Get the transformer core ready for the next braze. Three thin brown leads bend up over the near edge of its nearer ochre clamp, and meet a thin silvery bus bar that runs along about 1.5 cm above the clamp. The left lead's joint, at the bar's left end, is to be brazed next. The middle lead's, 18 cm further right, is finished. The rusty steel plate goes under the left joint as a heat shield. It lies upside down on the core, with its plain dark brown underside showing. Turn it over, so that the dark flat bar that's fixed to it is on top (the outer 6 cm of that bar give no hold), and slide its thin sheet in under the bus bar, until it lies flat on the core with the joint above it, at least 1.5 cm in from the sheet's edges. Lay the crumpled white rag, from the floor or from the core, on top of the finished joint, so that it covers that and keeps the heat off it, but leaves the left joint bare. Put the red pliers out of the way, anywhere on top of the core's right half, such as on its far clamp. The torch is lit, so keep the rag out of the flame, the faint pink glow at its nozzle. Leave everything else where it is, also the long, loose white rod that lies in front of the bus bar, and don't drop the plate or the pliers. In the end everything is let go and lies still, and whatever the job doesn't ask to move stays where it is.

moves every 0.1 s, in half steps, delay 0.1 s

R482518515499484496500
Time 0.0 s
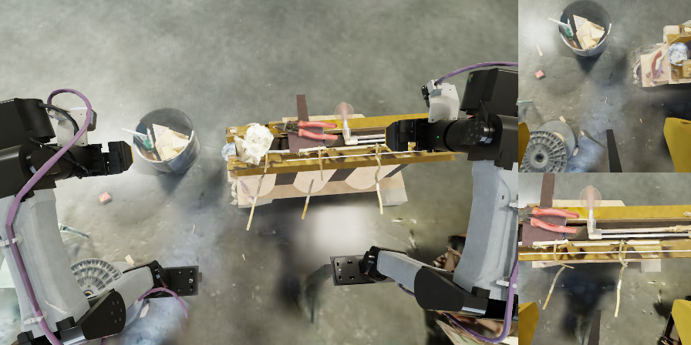C571 R586643321496587549600499509093 L414644308498588547600498508093

R467536529499468491500
R452550543498454487500
R448554555501450485500
R449550559504448487500
R449550559505446485500
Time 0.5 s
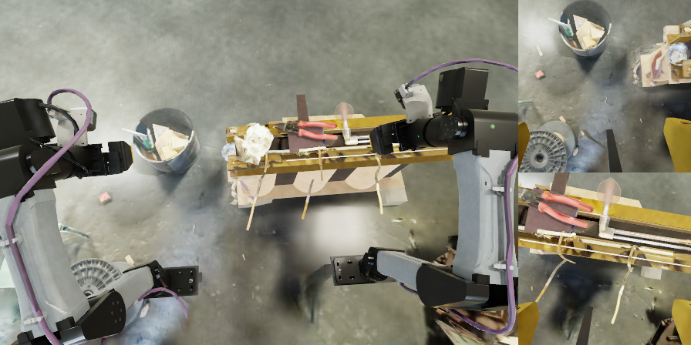C571 R579652325491589544596495529093 L414644308498588547600498508093

R447548558507444485500
R443548559506442487500
R443550559504442487500
R441550559504442489500
R438552555504442489500
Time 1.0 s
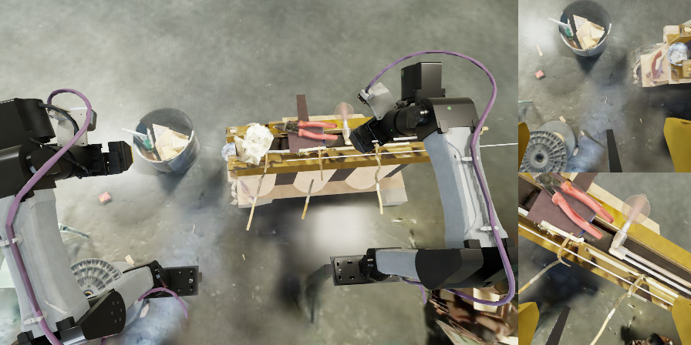C571 R570663335486591539580487559093 L414644308498588547600498508093

R438552553503442490500
R439550552503442490500
R439550552503442490500
R436544555505440491500
R435536559507440492500
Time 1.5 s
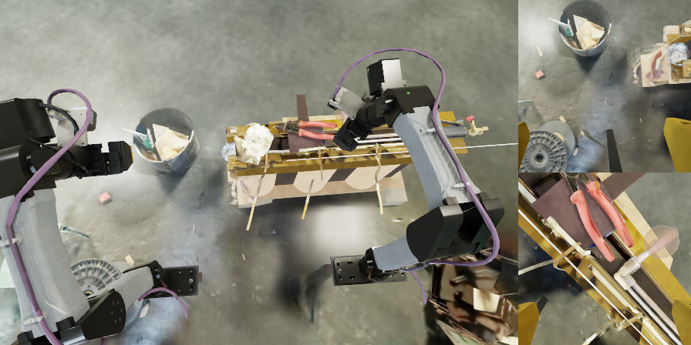C571 R560676343482594530555484582093 L414644308498588547600498508093

R451514547509456497500
R455512540507460498500
R457512534505462497500
R454516538503462497500
R460516525502470501500
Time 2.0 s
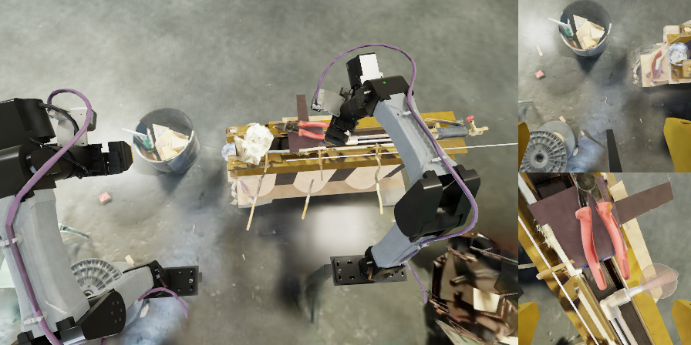C571 R553683351480595526531481593093 L414644308498588547600498508093

R467514519500474500495
R471508518502478501495
R468506519502478501500
R470510515499480502500
R472508516499482502500
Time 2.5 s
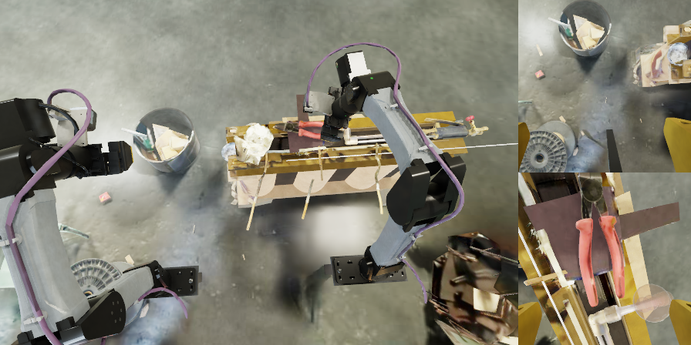C571 R549686354480595523518480596089 L414644308498588547600498508093

R474508515499482502500
R473508512499482502500
R473508510499484502500
R477504507499486504500
R479500506499490504500
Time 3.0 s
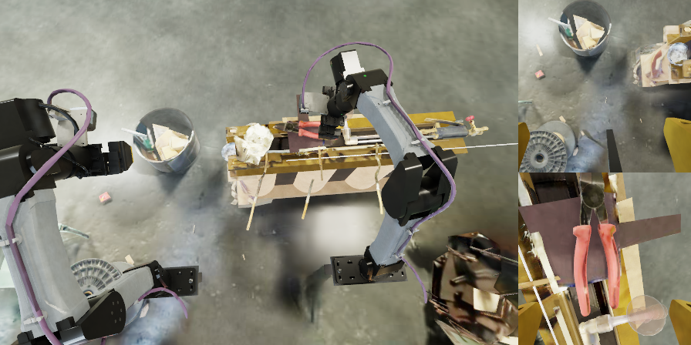C571 R547689356480595522510480597089 L414644308498588547600498508093

R482498503499492504500
R484498503499494504500
R483500501496494505500
R485498501496496505500
R486500498497496503500
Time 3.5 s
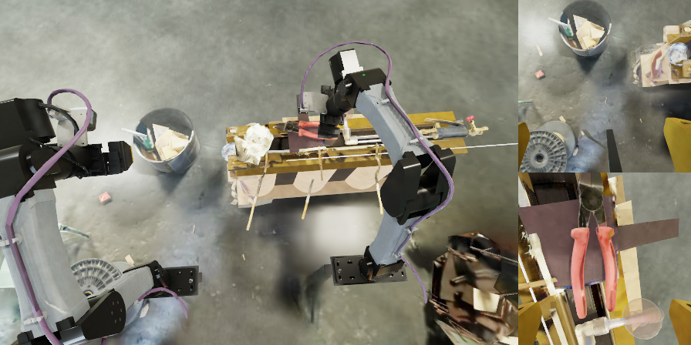C571 R546689357479595523508479597089 L414644308498588547600498508093

R492502493
R496502492
R500502494
hold
hold
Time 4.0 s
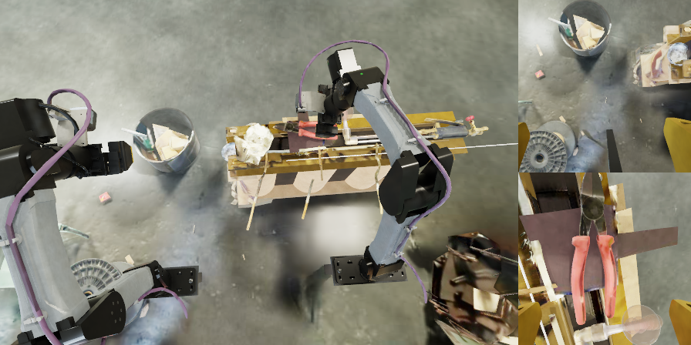C571 R545688357477595522507479598089 L414644308498588547600498508093

hold
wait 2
R499520502490502491500
R499540504481504481500
R497558503471504474494
R504566495467506466494
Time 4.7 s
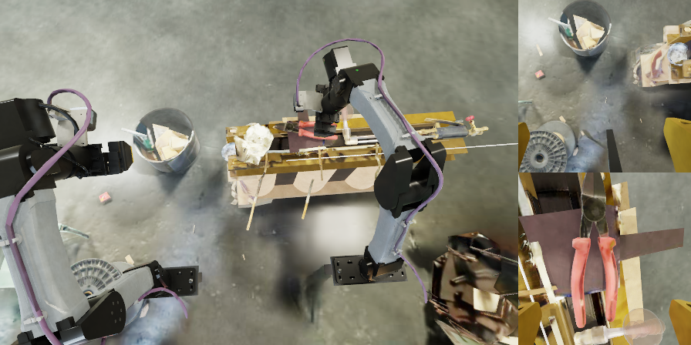C571 R543691359480596517505484599088 L414644308498588547600498508093

R513570485470508469494
R521564482477510474500
R523556482483508480500
R520536492492508485500
R515532494496506488500
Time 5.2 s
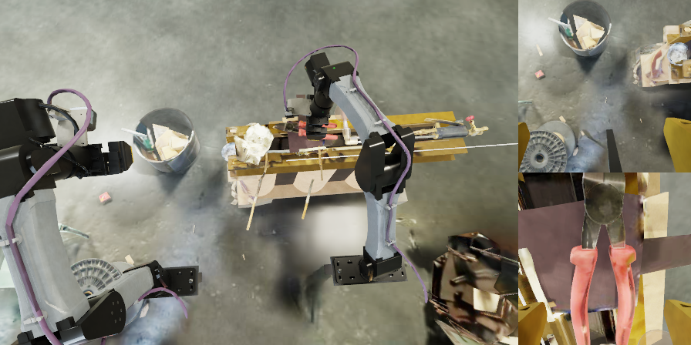C571 R542704359492600502505498600082 L414644308498588547600498508093

R512532496499506491500
R512538496499504491500
R512542496499504491500
R511538497499504491500
R511538499498504493500
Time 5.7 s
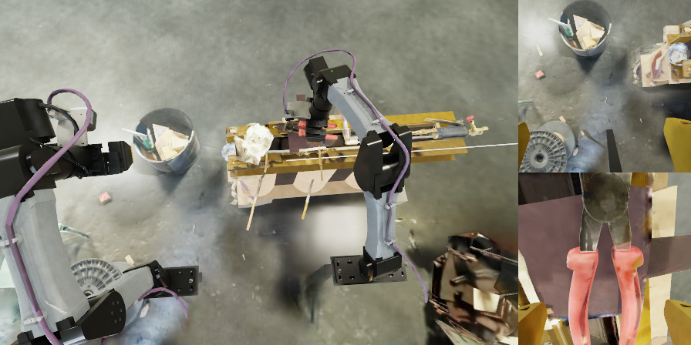C571 R543707359493600502505499600082 L414644308498588547600498508093

R509540497498504493500
R510542495498504493500
R510536495498504493500
R509528497498504493500
R510524495498504493500
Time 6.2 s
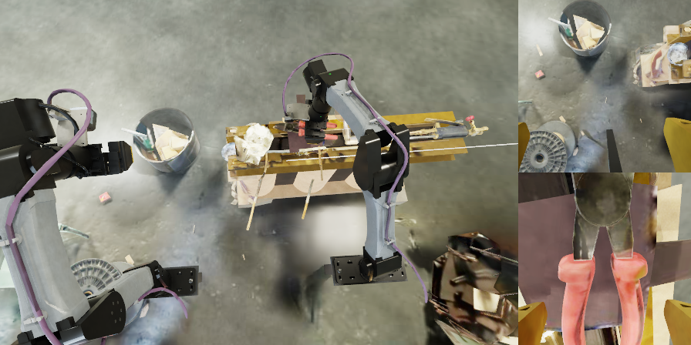C571 R542710359493600502505498600082 L414644308498588547600498508093

R510520495498504493500
R510520495498504493500
R511520493498504493500
R511518493498504493500
R508512496497502495500
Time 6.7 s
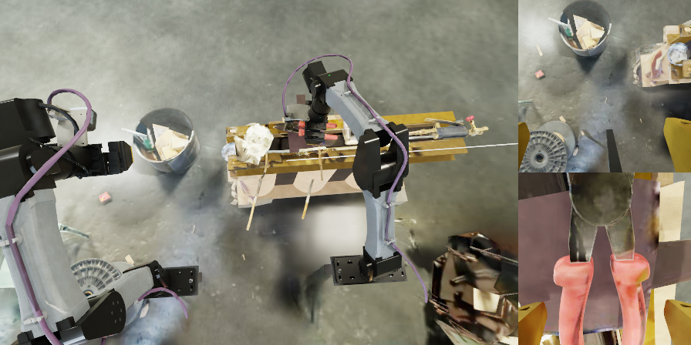C571 R543712359494600502506499600081 L414644308498588547600498508093

R504506499
R503506499
R503506499
R503506499
R501504498
R501506498
R501504498
R503504499
R503504499
R501504498
R501504498501500498460
R501504498501500498460
R500504500500500500460
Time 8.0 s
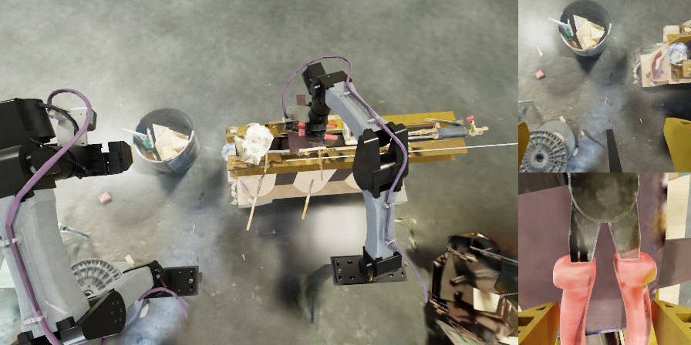C571 R543713358495600501507499600062 L414644308498588547600498508093

R501502498497500501460
R499502496497500501460
R501502496497500501460
R503470497
R507438498
R539412504506498500490
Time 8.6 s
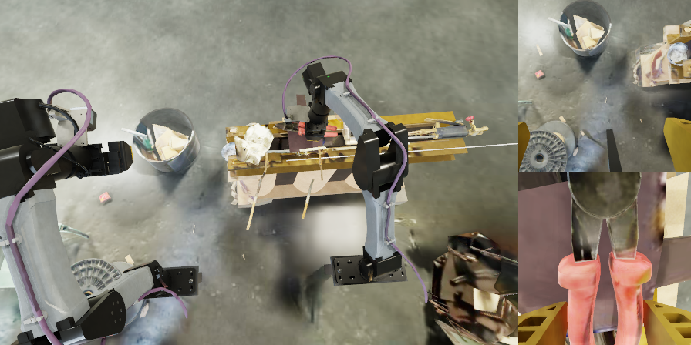C571 R544713359497600502507499600049 L414644308498588547600498508093

R572386511515496501490
R594390516519492500490
R609386521523492501490
R603392519523490501490
R593406518523488501490
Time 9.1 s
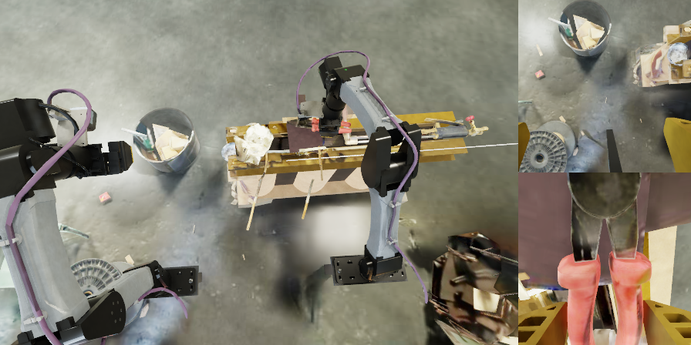C571 R557708360499600502507498600049 L414644308498588547600498508093

R585418517520484502490
R587426518521484501490
R591424525525484502490
R594424529527486500490
R593420530527486500490
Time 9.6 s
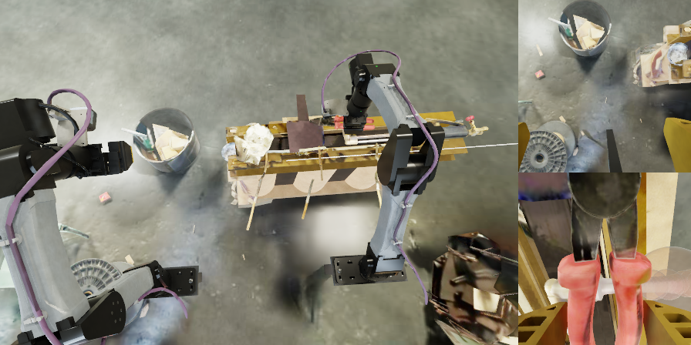C571 R574708362500600502503498600049 L414644308498588547600498508093

R593420532530484499490
R591424532528484499490
R588426533528484499490
R586438534525484500490
R587448537521486499490
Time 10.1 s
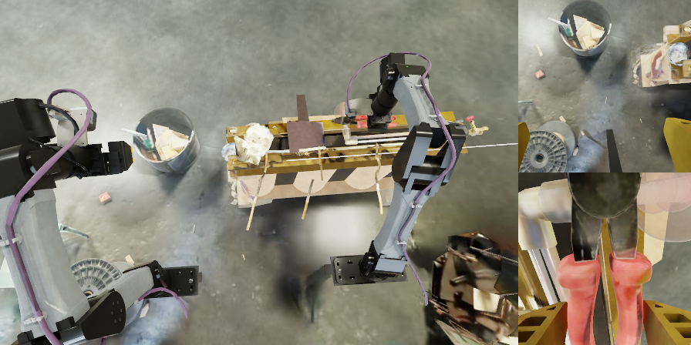C571 R591708364501600506500494600049 L414644308498588547600498508093

R587456543520486498490
R561462539517488499490
R552478528511488499490
R544482521508488501490
R544480525508490501490
